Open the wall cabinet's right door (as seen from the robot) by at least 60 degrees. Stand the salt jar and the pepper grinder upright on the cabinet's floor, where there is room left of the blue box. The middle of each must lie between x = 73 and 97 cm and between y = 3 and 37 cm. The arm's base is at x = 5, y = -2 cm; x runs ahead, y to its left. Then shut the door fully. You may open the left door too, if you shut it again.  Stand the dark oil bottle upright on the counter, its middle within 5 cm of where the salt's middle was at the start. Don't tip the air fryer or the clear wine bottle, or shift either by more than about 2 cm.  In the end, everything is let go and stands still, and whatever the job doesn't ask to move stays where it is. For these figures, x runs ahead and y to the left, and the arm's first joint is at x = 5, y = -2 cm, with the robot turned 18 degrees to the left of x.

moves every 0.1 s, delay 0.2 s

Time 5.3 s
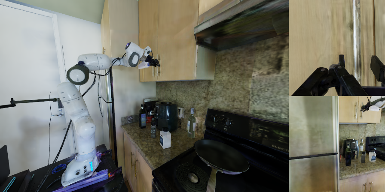C508 R537455489574536558439497579044e397486399

R502495504499498497500
R502496504499498497500
R502497503499498498500
R502499502
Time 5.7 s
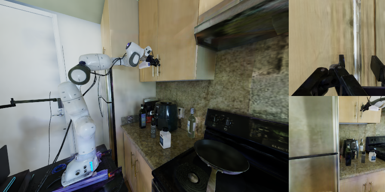C508 R537454490574535558439497579044e398486400

R502499501
hold
hold
hold
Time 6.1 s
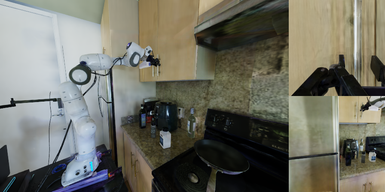C508 R538454491573534559438499578044e399486400

hold
R499501500500500500460
R499501500500500500460
R499501500500500500460
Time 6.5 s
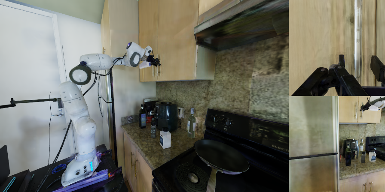C508 R538453491573534559438499578043e399486400

R499501500500500500468
R499501500500500500478
R499501501500500500486
R499501501500500500486
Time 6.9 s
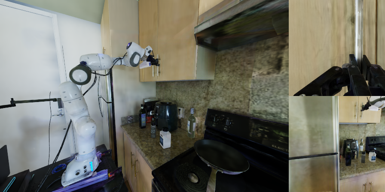C508 R538453491573534559438499578013e399486400

R499501501500500500486
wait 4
R493501496500499500490
R487501492500498500490
R477501484500495500490
R467501475500493500490
R456501464499491500490
R447501454499489501490
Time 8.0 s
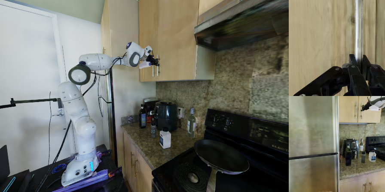C508 R537453490573534559437500578013e399486400

R442501444499487501490
R440501437500486501490
R443501431501486501490
R447500429501486501490
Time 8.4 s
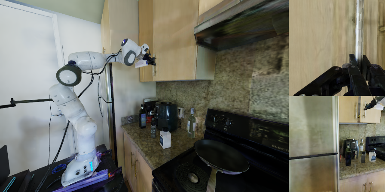C508 R525453480567534566429501571013e390487388

R453500426501486501490
R458500426501486501490
R464500425502487500490
R469500425502487500490
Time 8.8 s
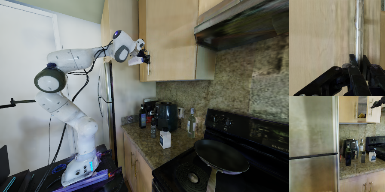C508 R511453462557535574421501561013e381493372

R475500425502487500490
R480500424501487500490
R485500424501486501490
R489500425500486501490
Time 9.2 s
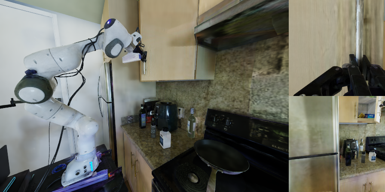C508 R502453442547534581414500550013e377501359

R495500425500486501490
R499500426499487501490
R503500428499487501490
R507500430498488501490
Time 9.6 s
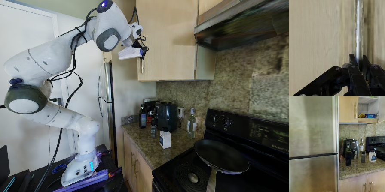C508 R499453421536533587408500538013e380506351

R509500438498490501490
R510500445497491501490
R510500456497494501490
R509500464496496501490
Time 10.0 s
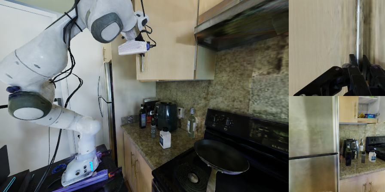C508 R499453403525531592404500526013e389509346

R507500475496499501490
R505500482496501501490
R504500487496502501490
R503500490496502501490
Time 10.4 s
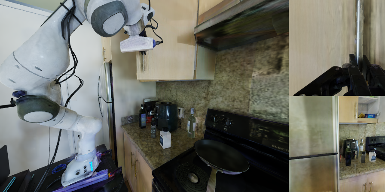C508 R501453395519531593402500520013e397510344

R503500490497502501490
R503500490497502501490
R503500491497502501490
R502500493
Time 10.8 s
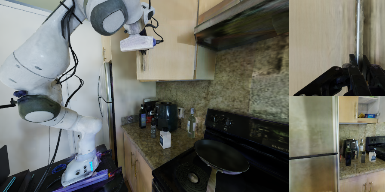C508 R501453394519532593402500520013e398510344

R501500495
R501500498
hold
hold
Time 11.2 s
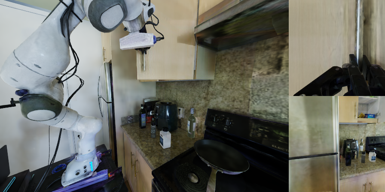C508 R502454392521535592402501522013e399509345

hold
hold
hold
hold
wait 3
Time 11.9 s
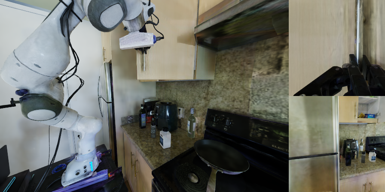C508 R502454392521535591402500522013e399509345

R499499501501500500527
R499499502501499500527
R499499501501499500526
R499500502501499499517
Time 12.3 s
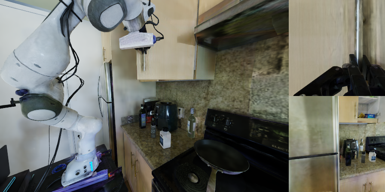C508 R502454392521535591403499522017e399509345

R499500501501499499508
hold
hold
hold
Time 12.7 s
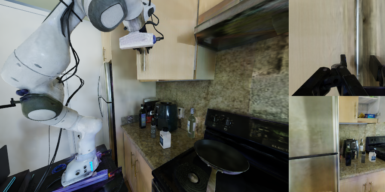C508 R502453392521535592403499522039e399509345

hold
hold
R499501502
R499501502
R497501491
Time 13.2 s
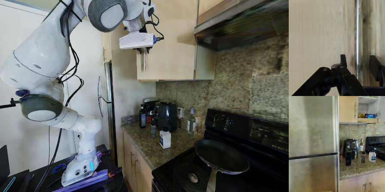C508 R502453392520534592402499522039e399509345

R495501479
R483500469498505500500
R472501462497510500500
R458502470494518502500
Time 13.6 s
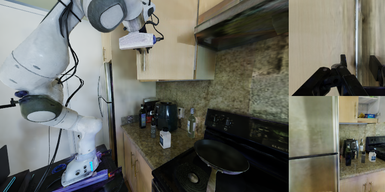C508 R502453391520533592402499522039e399510344

R449505482492524503500
R450508504491528505500
R456511520490530506500
R468515540490530508500
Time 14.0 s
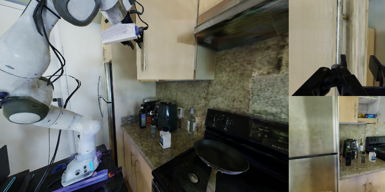C508 R492450382530532590405501532039e387511344

R476516552491530509500
R490517563491528509508
R500517567491527510508
R512517565492524510514
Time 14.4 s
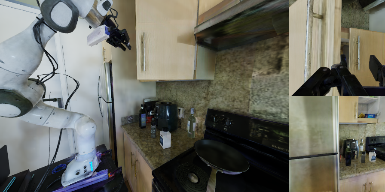C508 R477448395553542574419501558040e361510356

R521515560493523510508
R525512544494519508510
R526510530495516507500
R521507511497512505500
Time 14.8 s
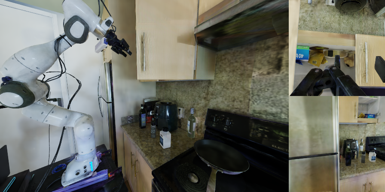C508 R476451419563550559431501573056e352507369

R516505497498509504500
R512504490499507503500
R510503487499506503500
R509502488499506502500
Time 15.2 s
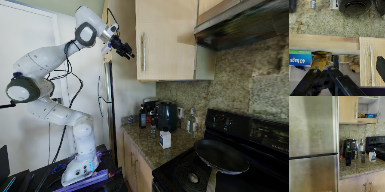C508 R479452427565554553437500577059e353503375

R509502488499505502500
R508502490499504502500
R507501493499503502500
R505501497
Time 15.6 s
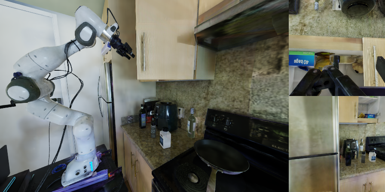C508 R480452425566555551439500579059e353503375

R503500499
hold
R498500500
R497501500
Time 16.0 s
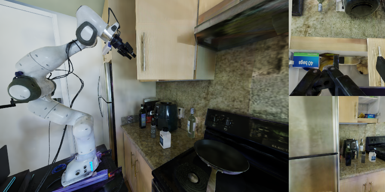C508 R483453424567555549441500581059e353502376

R497501500
R497501500
R498501500
hold
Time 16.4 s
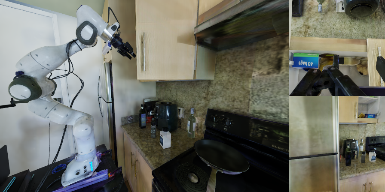C508 R482452424567556549441500581059e354502377

hold
R499509507501503499500
R499518513501507499500
R499536526501514497500
R500550536501520496500
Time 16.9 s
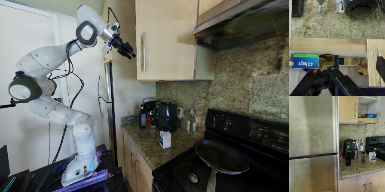C508 R482453424567556549442499581059e353503377

R500564543501523494500
R499572543501525494500
R500577540501526493500
R500577536502526492500
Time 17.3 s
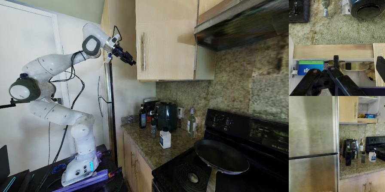C508 R483465436574555538456499590059e345507384

R500577532501524492500
R501577529501523491500
R502576526501522491500
R503574524500521491500
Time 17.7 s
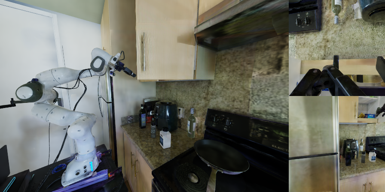C508 R483486450583553520478499597059e334515398

R504574522500520491500
R506573520500519491500
R507572518500517491506
R508572517500515491506
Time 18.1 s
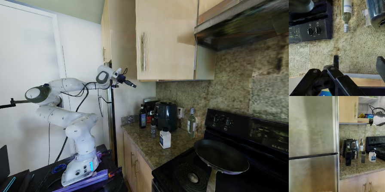C508 R483506460587550505495500600059e328522410

R510572515501513491507
R511572514501512491500
R512572512501510491500
R513571510500508491500
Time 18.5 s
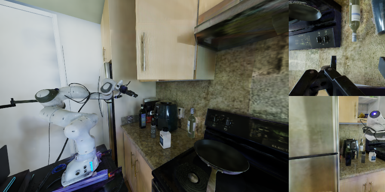C508 R485533470588545489511501599067e325532423

R515571508500506491500
R516570506500505491500
R518570504500503491507
R519570502500501491507
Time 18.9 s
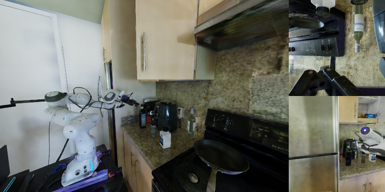C508 R487556476589541482519502598068e326538433

R520570500500499491509
R521570497501498491500
R523569495501496491507
R524568493500494491500
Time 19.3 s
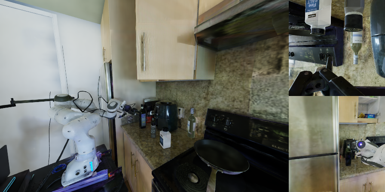C508 R490581480591537481520502598077e328545442

R525565490500492492507
R525562488500491492500
R523547487500492492500
R520533488500493492500
